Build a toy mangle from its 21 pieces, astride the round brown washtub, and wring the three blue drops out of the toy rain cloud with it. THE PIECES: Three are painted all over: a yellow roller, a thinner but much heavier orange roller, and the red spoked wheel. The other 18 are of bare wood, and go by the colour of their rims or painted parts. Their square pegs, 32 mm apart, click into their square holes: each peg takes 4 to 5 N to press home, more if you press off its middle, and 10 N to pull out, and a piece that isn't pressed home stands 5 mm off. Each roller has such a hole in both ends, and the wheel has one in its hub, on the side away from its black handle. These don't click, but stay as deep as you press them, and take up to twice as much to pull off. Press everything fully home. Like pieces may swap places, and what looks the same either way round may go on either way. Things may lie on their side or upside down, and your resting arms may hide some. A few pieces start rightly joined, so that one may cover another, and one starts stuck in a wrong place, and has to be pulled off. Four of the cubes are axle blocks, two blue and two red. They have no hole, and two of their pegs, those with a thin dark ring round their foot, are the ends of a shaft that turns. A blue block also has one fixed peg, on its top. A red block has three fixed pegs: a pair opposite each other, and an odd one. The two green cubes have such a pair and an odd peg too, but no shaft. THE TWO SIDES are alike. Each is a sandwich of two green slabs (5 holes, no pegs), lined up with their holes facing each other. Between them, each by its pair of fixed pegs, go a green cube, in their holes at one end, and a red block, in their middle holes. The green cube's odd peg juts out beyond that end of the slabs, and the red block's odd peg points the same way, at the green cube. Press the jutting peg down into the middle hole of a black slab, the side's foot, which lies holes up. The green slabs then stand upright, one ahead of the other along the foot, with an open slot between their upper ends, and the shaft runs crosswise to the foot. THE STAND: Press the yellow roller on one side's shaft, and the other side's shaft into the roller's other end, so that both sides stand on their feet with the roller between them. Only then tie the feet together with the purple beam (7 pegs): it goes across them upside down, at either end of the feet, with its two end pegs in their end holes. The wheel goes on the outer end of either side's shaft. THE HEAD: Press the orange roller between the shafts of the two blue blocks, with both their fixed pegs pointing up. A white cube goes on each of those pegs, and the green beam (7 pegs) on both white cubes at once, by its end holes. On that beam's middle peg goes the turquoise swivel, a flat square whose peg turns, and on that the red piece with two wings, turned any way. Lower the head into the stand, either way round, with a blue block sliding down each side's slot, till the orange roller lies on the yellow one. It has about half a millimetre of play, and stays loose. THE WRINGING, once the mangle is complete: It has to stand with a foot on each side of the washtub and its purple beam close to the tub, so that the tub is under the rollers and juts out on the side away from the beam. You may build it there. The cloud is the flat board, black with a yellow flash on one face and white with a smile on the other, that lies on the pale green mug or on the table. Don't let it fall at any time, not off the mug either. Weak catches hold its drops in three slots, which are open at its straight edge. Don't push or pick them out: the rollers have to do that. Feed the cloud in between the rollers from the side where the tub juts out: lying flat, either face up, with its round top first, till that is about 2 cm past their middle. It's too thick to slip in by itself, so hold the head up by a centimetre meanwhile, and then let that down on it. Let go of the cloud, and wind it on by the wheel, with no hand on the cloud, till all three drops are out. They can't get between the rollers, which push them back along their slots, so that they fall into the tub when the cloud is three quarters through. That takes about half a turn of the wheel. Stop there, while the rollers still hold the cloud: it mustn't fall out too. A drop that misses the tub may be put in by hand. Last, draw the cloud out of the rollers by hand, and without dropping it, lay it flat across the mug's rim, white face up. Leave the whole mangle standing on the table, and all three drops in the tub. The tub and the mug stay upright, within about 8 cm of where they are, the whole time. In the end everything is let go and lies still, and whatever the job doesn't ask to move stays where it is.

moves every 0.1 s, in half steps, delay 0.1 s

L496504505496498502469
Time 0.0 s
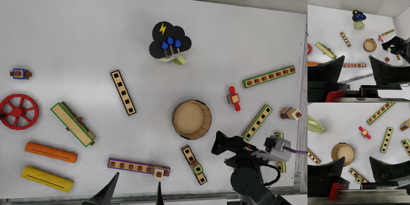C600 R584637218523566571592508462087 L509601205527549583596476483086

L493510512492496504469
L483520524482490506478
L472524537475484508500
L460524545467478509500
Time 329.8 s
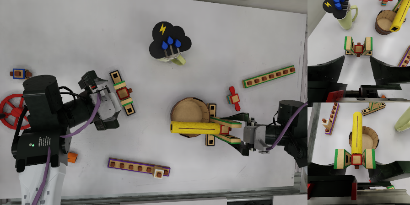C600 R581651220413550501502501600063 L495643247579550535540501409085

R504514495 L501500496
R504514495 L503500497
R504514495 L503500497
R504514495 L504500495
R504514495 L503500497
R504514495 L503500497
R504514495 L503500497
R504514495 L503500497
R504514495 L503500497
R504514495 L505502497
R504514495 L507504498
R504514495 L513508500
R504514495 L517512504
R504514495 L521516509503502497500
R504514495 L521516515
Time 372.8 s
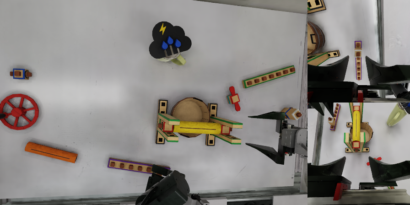C600 R597638220414551504505502600082 L534656180554583488477501403055

R497496497 L479514504501496514500
R498496496 L479514504501496514500
R498498496 L480512502500496513500
R498498496 L484508500500496510500
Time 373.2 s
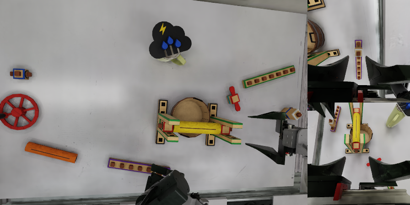C600 R597637220413549504505502600082 L533657180552585489477501403055

R498498496 L490504500501498506500
R498498496 L493502499
R498498496 L496500499
R498498496 L497500497
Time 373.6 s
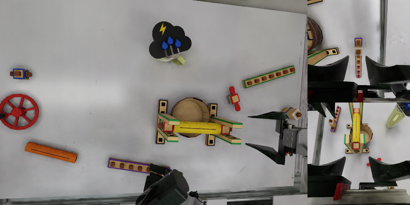C600 R597637220413549504505502600082 L532657181549586490478501402055

hold
L497500497
R500504497 L497500497
R500504497 L497500497
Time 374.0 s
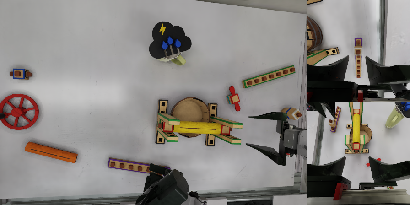C600 R597636220413549504505501600082 L532658180549587490478501402055

R500504497 L497500497
R500504497 L497500497
R500504497
R500504497
R500504497
R500504497
R500504497
R500504497 L500500500
R500504497 L503504500
R500504497 L504510498
L508516499500498497500
L512522502
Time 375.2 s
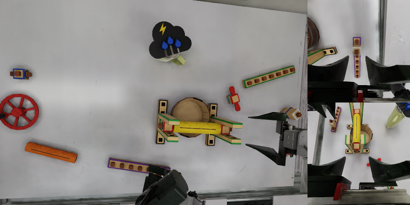C600 R597637220413549504505501600082 L531659179548587488478499402055

L516524505502498494500
L519526508504498495500
L521524509504498495500
L520520511504498495500
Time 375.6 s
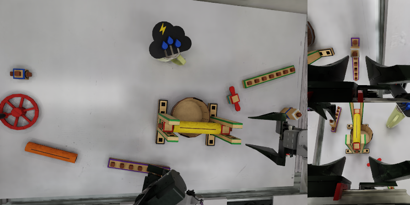C600 R597637220413549504505501600082 L531662178548587488479498402055

L518518510504498495500
L518518510504500495500
L518518510
L517516511
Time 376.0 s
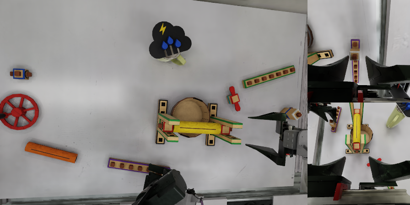C600 R597637220413549504505501600082 L532665178549587489480499402055

L515514510
L514510509
L512508507
L511506509
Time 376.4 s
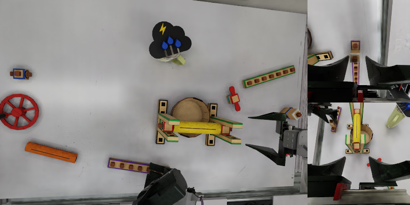C600 R597637220413549504505501600082 L533666178549587489479499402055

L510506510
L508506509
L508506509
L508506509
L508506509
L509506508
L508504506
L506504508
L506504508
L506504508
L508504506
L508504506
L508504506
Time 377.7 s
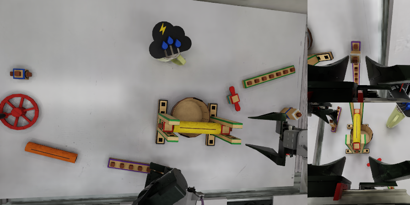C600 R597637220413549504505501600082 L534667178549586489480500402055

L505504507
L505504507
L505504507
L506504505
L506504505
L505502504
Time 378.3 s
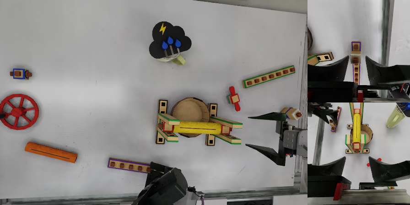C600 R597637220413549504505501600082 L534667178549586489480500402055

L505500504
L505500504
L505500504
L503500505
L503500505
L502500504
L503500503
L503500503
L503500503
hold
L503500503501500498464
L503500503501500498464
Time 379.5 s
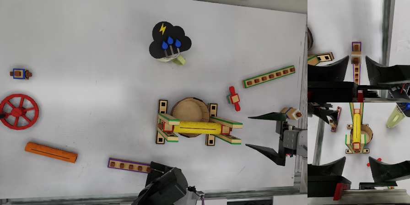C600 R597637220413549504505501600082 L534667179550586490480500402050

L502500501500500500475
L502500501500500500489
L502500501500500500489
L502500501500500500489
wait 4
L502490501
L502478501
L501450506498496499490
L500422510497494500490
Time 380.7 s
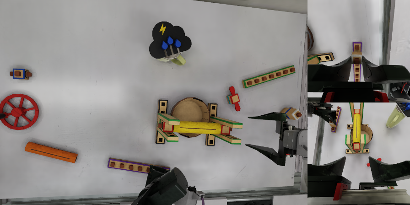C600 R597637220413549504505501600082 L534667179549586490480500402031

L500396516491486498490
L495384519487478497490
L485402511484476497490
L477410502474470497490
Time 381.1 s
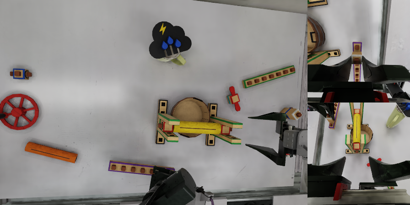C600 R597637220413549504505501600082 L536655183550586491485499401031

L474412494467466496490
L473408496462460492490
L474408497461456491490
L475420490456456490490
